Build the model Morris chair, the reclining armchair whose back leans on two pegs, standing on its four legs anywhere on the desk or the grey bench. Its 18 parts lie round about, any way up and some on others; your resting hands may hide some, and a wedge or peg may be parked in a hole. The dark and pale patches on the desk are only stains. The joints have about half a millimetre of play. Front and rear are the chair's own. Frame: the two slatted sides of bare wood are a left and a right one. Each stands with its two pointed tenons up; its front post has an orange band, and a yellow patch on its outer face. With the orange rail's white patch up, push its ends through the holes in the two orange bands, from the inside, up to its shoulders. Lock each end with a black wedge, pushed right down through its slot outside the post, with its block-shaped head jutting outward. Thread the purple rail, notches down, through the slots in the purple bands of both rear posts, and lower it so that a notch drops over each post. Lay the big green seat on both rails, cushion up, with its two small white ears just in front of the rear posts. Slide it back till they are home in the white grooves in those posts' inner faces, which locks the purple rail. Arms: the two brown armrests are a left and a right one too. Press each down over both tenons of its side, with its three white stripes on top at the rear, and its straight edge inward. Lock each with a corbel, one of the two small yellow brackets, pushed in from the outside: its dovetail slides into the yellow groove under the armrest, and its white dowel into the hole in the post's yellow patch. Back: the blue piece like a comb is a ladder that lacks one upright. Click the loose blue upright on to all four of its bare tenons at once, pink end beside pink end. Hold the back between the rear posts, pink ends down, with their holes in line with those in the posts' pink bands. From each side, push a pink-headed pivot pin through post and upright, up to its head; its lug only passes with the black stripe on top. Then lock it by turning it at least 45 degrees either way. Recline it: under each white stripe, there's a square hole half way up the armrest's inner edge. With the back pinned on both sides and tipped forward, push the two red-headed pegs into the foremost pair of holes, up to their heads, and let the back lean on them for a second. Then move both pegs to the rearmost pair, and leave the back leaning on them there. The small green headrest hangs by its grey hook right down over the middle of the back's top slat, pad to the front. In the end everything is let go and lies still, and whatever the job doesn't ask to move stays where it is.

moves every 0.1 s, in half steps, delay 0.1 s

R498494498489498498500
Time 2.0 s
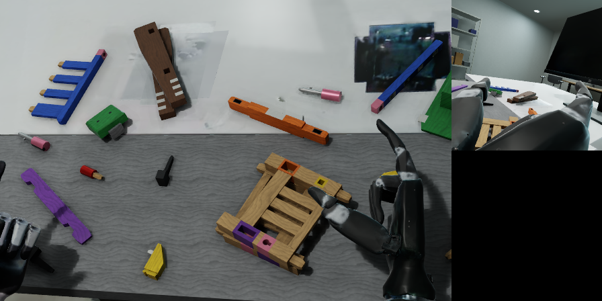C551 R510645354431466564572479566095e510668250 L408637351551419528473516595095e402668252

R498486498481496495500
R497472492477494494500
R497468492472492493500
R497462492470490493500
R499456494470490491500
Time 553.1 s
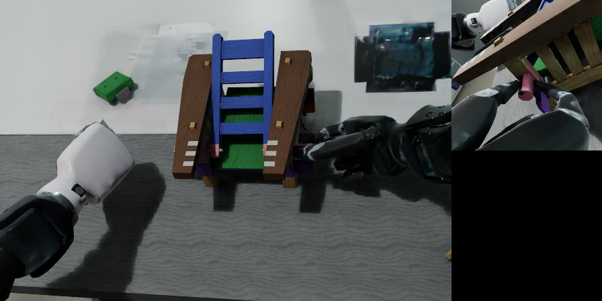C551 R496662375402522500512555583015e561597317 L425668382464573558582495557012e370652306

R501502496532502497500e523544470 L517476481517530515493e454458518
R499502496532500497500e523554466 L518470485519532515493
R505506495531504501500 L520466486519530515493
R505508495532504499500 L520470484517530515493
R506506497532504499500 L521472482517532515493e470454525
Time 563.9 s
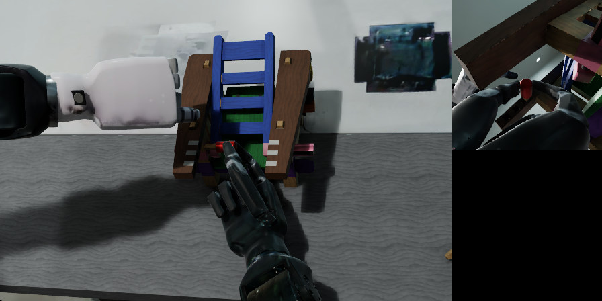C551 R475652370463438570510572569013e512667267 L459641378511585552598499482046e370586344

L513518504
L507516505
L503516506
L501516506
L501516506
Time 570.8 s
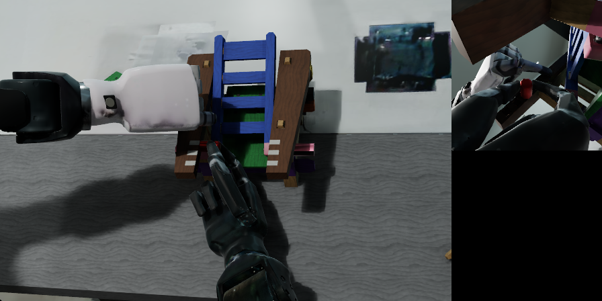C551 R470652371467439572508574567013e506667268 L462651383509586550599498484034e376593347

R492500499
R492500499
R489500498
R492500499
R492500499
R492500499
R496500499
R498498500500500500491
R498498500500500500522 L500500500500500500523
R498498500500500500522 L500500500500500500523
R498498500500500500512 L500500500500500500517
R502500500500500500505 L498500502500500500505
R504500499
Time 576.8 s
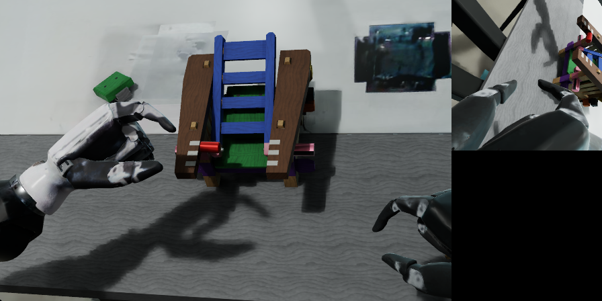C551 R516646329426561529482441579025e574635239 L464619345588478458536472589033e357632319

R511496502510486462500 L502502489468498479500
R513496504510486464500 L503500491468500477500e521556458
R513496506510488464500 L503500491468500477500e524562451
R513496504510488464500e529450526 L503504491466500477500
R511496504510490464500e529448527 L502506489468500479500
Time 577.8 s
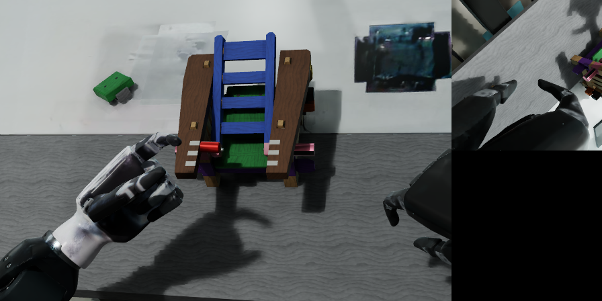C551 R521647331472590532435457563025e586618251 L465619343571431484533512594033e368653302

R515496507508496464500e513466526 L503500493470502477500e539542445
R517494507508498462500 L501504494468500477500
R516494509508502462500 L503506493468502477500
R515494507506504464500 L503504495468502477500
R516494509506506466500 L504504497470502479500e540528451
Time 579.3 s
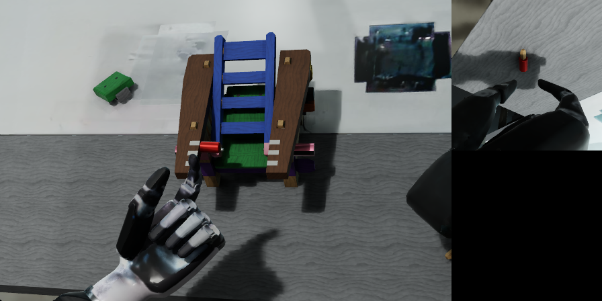C551 R535664340528593522442499581025e580626266 L467622342529414542557551564033e390668276

R503536495497504505500 L500502498488502490500e520504476
R504528497 L500504500488502492500e522504474
R506524499 L498504500486500492500
R504522499 L500502500488500492500
R504520497 L500502500490502491500
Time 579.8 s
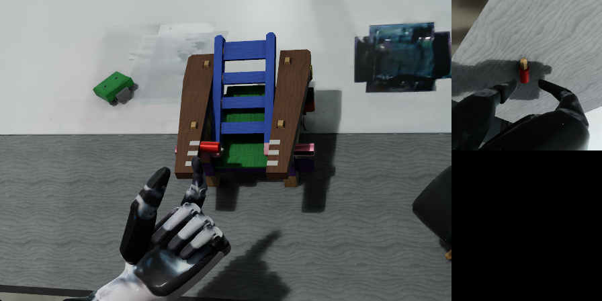C551 R537671341527594521444498583025e578630264 L467622342523417551562553557033e394669272

R502520498 L500502500490502491500
R502516498 L498502500493500495500
R499510496 L500504500488500492500
R499506494 L500506500484502487500
R499504496 L500504500484502489500
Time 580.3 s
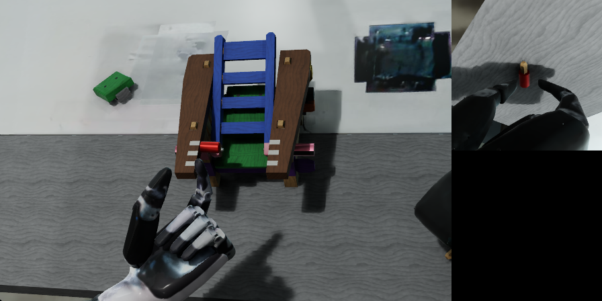C551 R537673342527594520444498583025e578631264 L468623342518421558567553551033e397670270

R499504496 L500504500486502490500
R499504496 L498500500493500493500e517500483
R499504496 Le514500485
hold
hold
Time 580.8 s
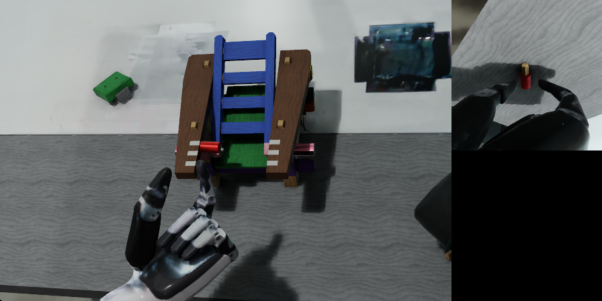C551 R537674341527594520444498583025e578631263 L467624342514424564571553547033e400670267

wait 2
R503508504
R505514505
R507516503
R504512501
R504512501
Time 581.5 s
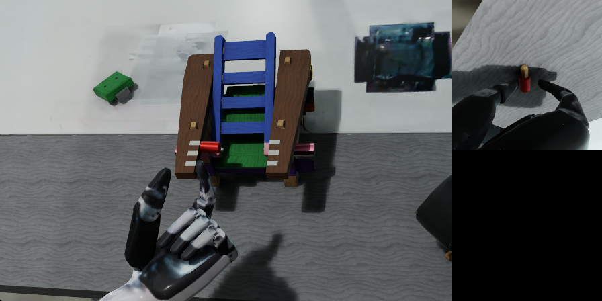C551 R538676342527594520444498583025e578632263 L467624342514425564571553547033e400670267

R505514503
R504512501
R502510500498500500488
R500506500498500500488
R500504500500500500479
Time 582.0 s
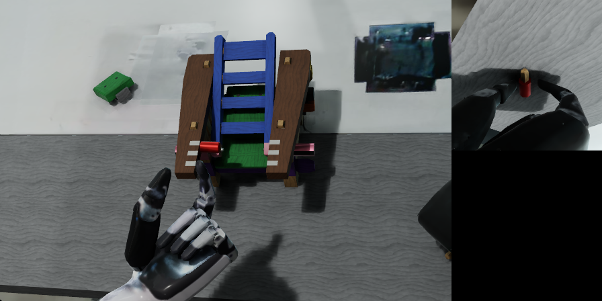C551 R539678342527594520444498582022e577632263 L467624342514425564571553547033e400670267

R500502500500500500483
R500502500500500500491
R500502500498500500491
R500502500498500500491
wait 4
R496476501499500504491
R490452502497498509491
R479442506497496519491
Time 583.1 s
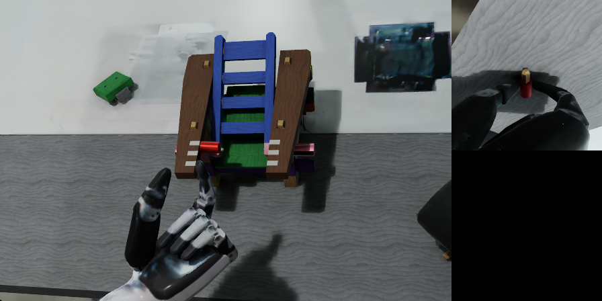C551 R537678342524596517443499582013e577632263 L467624342514425564571553547033e400670267

R476442514498494527491
R472448515497494531491
R472450513495496531491
R472450513495496531491
R470450513495494531491
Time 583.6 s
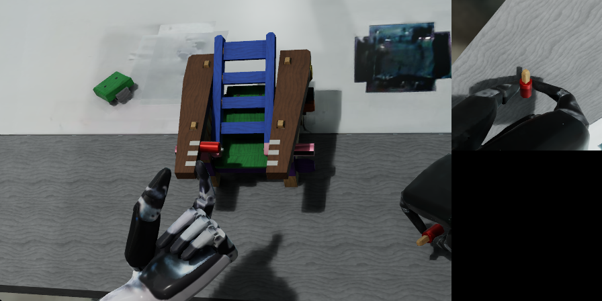C551 R529667342497599510441490580013e579628266 L467624342514425564571553547033e400670267

R468450514495494531491
R466450514496496533491
R466452514496496533491
R466454512496494533491e501488520
R464454512496494533491e502490522
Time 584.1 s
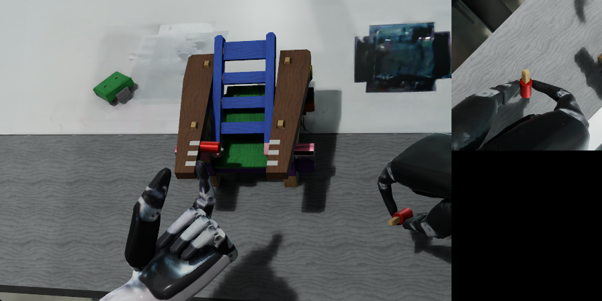C551 R520657343467594501442478578013e579626270 L467624342514425564571553547033e400670267

R465456510493494532491
R465456510493494532491
R461456509494494534491
R461456509494494534491
R461458507494494534491
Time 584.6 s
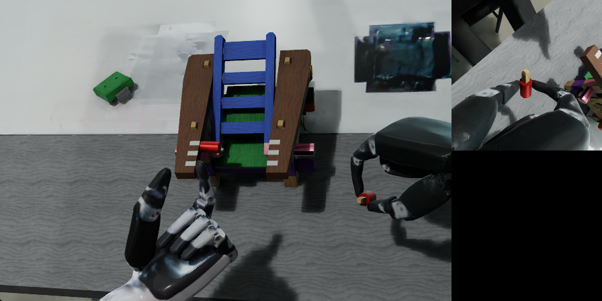C551 R511647344440580491446468578013e578627274 L467624342514425564571553547033e400670267

R459456509494494536491
R459458507492494536491
R459458507492494534491
R458458505494492534491
R456456505494492536491
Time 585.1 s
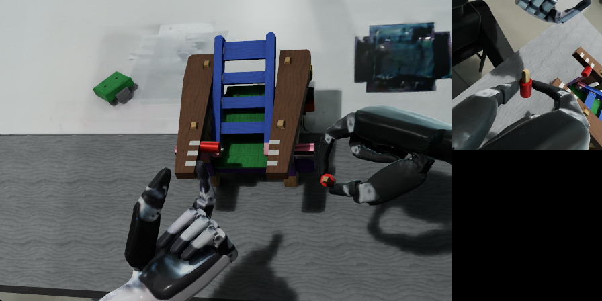C551 R502638346420557482453459578013e573632279 L467624342514425564571553547033e400670267

R456456505492494536491e452546518
R456458505492494536491e446552517
R456456505492494538491
R456462503490494536491
R458460503490494536491
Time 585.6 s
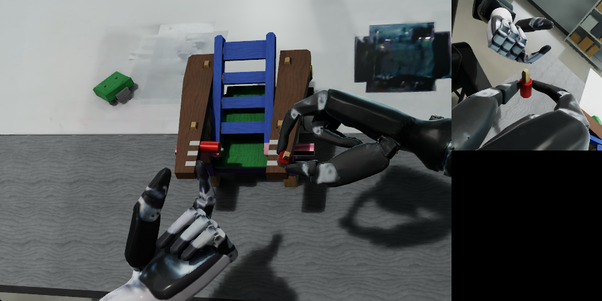C551 R492628347408529474462452579013e562641283 L467624342514425564571553547033e400670267

R458462503490494536491e429552512
R458462503490494536491e420556510
R456458502489494540491
R456460502488492539491
R462464502490494534491
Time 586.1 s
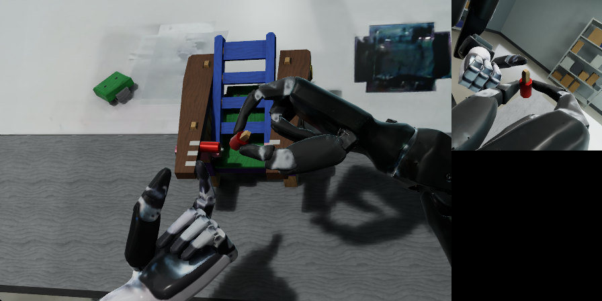C551 R482619348406498467473449582013e548651286 L467624342514425564571553547033e400670267

R462466502491494532491e417536504
R465480498494496523491e420536495
R468490493495498517491
R474500492496498511491
R483502495497500507491
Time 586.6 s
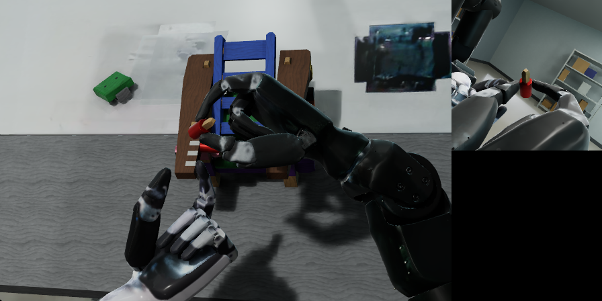C551 R474614348410476464480449584013e533658287 L467624342514425564571553547033e400670267

R487504494e462514490
R491506493e461514488
R491502493
R491504493
R491506493
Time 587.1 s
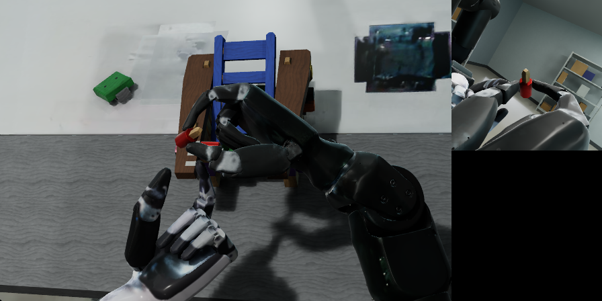C551 R471615347410474465482450584013e526660285 L467624342514425564571553547033e400670267

R495504497e475508494
Re477506496
R502496500
hold
hold
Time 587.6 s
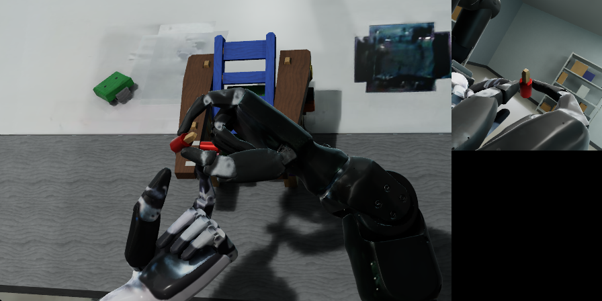C551 R469616346410474465482449584013e523661284 L467624342514425564571553547033e400670267

hold
hold
hold
hold
L502490510502500498500
L503480518505500495500
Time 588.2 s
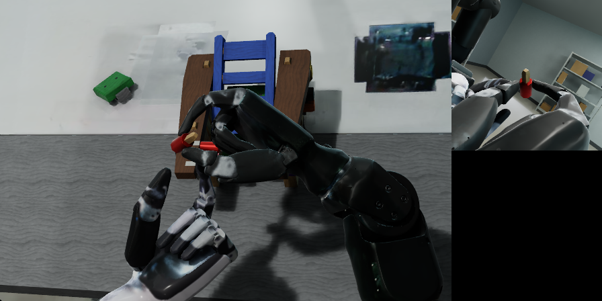C551 R470616346410474465482450584013e522661284 L467624343514425564571553547033e400670267

L503476520505502493500
L503476520503502495500
L503476516
L502478512
L501484506504500497469e513500506
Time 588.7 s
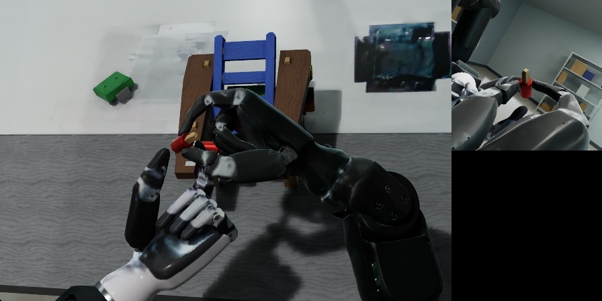C551 R470616346410474465482450584013e522661284 L468620346513423563572550547033e402670272

L501492504502500498469e510500500
L502496502500500498492
L500498502500500498492
L500498502500500498492
hold
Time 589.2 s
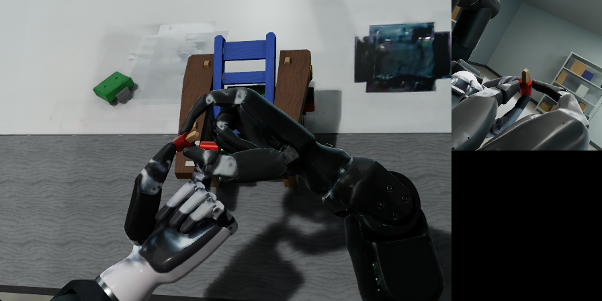C551 R470616346410474465482449584013e522661284 L468618347512423562573549548012e403670273

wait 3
R500500500500500502522
R500500502500500502522
R500500500500500500513
R500498500500500500505
hold
hold
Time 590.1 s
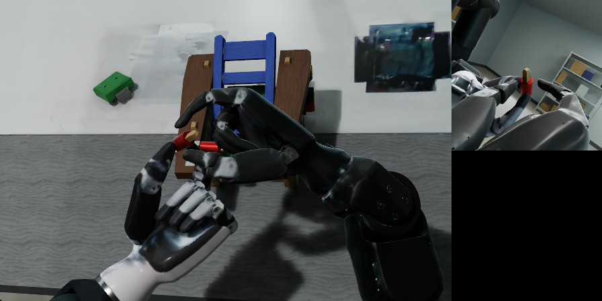C551 R470616346410474466482450585024e523661284 L468618347512423562573549548012e404670273

hold
R522504508503500495500
R545508517505502491500
R542506521511506482500
R527500518516508473500e528484524
R513498514519508468500e522482525
R511492514519508470500
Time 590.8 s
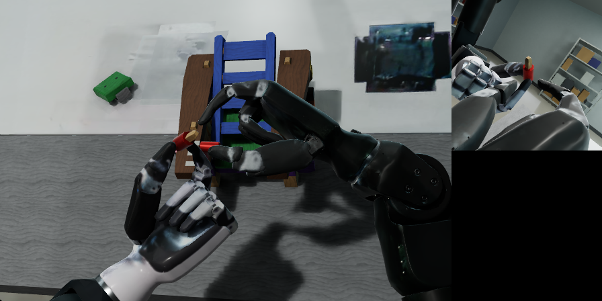C551 R476618349406489467478447582024e529659287 L468618347512423562573549548012e404670273

R510494512519506468524
R510496510519506466524
R510496510521506466512
R512496512521506468500
R512496512521504468500
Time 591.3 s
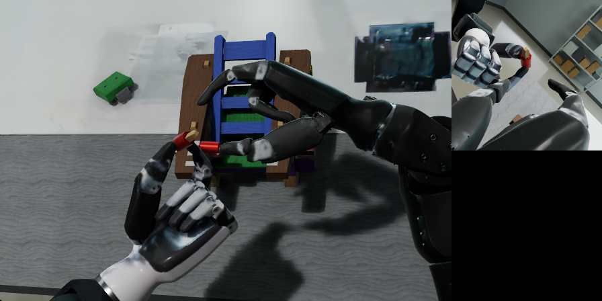C551 R478618352405519474468442575045e536654292 L468618347512423562573549548012e404670273

R510498510521504468500
R510496510523504468500
R510498510523502468500
R510498512523502468500
R510498512523502470500
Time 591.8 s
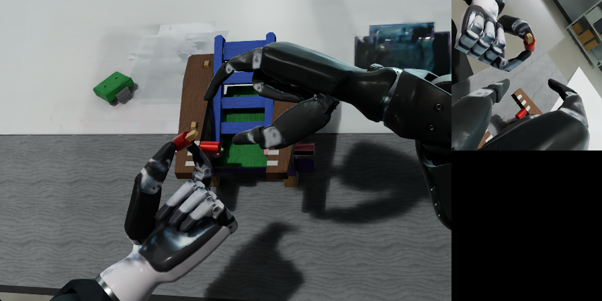C551 R479619355414547483454440566046e543647297 L468618347512423562573549548012e404670273

R510498512523502470500
R510500512523502468500
R510500512523500468500e538456520
R510500512523500470500e540454518
R515504514523500468500 L507514505502498510493
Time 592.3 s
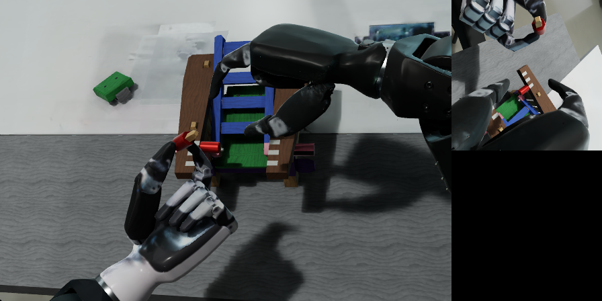C551 R481620357429570495440443556046e549640302 L468618347511423562573549548012e404670273

R513504514523498468500 L514528512503494518493
R511504514523498470500 L520540521505490528493e509500505
R511506514523498470500e529456515 L522548525504490534493
R511508514523496470500e533452513 L521550527504488534493
R517508515523496468500 L520548525506488534493
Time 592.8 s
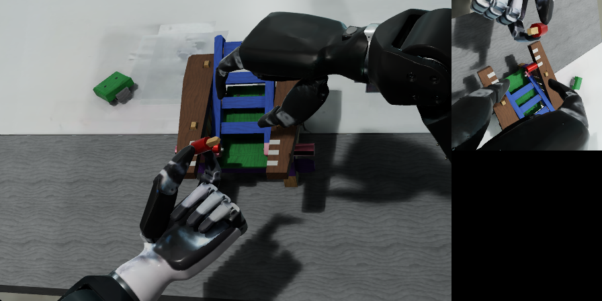C551 R483623360450586509425451545046e554632306 L471626352522424561558560555012e404670274

R515508516523496468500 L520550525506490535493
R511512516523496470500 L517550526506488535493
R511514516521494470500e526450512 L512544524508488533493
R511516514521492470500e532442511 L512542520505490530493
R519516519523492466500 L507536519505492528493
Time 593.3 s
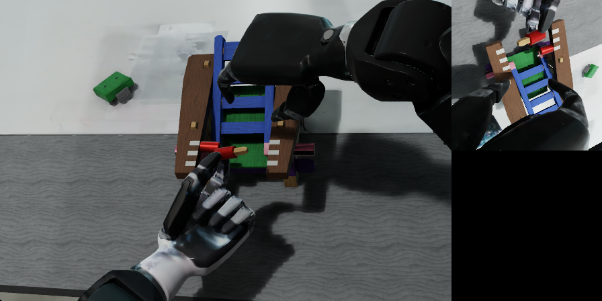C551 R485628364472593524413465534046e558623308 L475638358538429559532570563012e406670278

R519516519521492468500 L507534519507492527493
R518520519519490470500 L505530519506492525493
R520522521521490468500 L503530520506492523493
R520522521519490468500 L503526528505494517493
R516520520517490471500 L504524536504494511493
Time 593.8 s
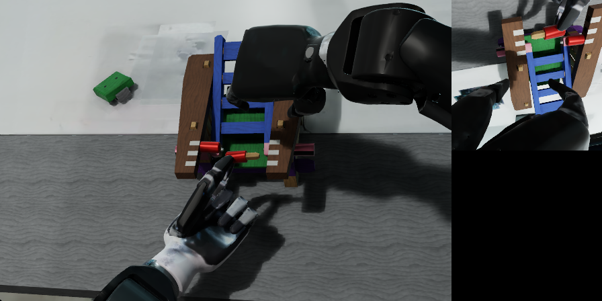C551 R488635368494592540404485522046e563611311 L477646362549435559513572568012e406670281

R514522520514492477500 L504516538503496506493
R507522519510494486500e500466510 L503510532
R507522517505494491500e500468510 L504506526
R509510515505498493500 L503504516
R508504513503500495500 L501500508
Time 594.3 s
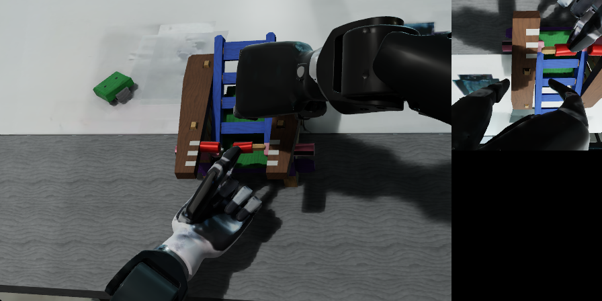C551 R490642371504588547401497514046e563603314 L478650369550437559508571570012e407669286

R504508510e499474506
R502512510e499470508
R506508511
R506504513
R504508511
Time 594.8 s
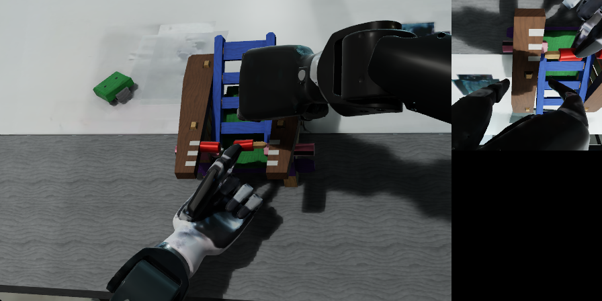C551 R490645373505588547401498514046e563599315 L478650370550437559508571570012e408669286

R501506506e497476507
Re499474506
R503494504
R503490506
R503494504
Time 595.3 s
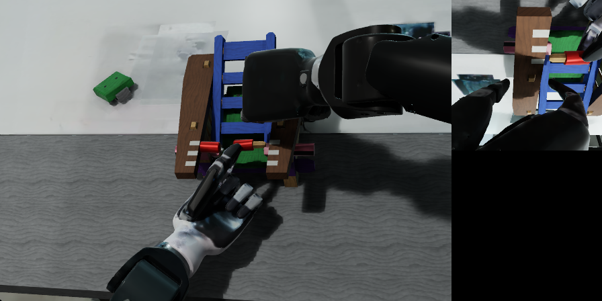C551 R491647374506587548401500514046e563597316 L478650370550437559508571570012e408669286

R500496502
R500496502
hold
hold
hold
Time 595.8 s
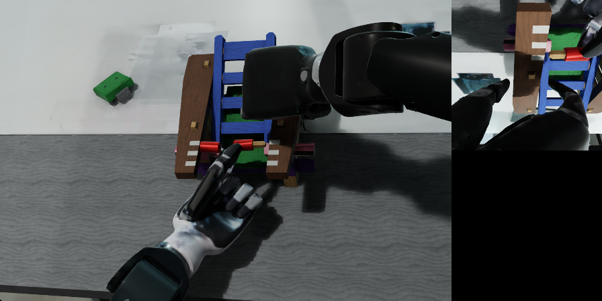C551 R491646374506587548401499514046e563596316 L478650370550437559508571570012e408669286

hold
L500500500496500503493
L502500498492500503493
L504498497492500503493
Re497466507 L504498497492502503493
R501508504e493464509
R508510511
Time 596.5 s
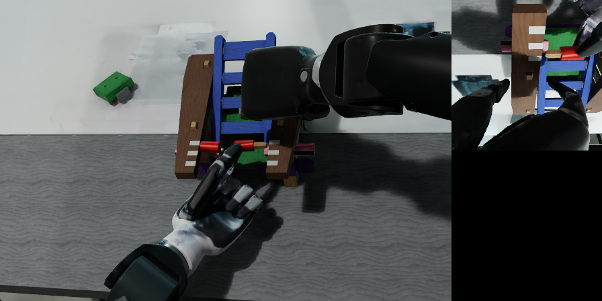C551 R491647374505588548401498514046e562595316 L478650370551441562507575566012e408669287

R502508510
R499514506
R499518506e490484510
R499518504500500500500e488478512
R499512504
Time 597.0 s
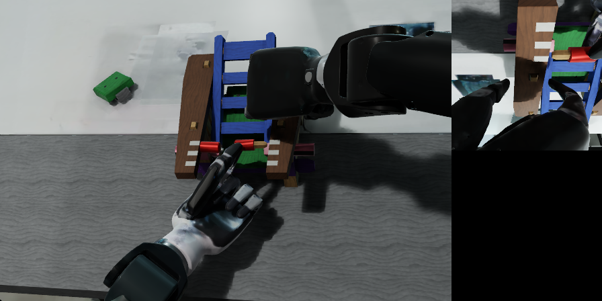C551 R492649376506587548401499515046e562592317 L478650370551441562507575565012e408669287

R495508505
R496508503500500500460
R496508501500500500460
R498506498500500500470
R498506498498500500470
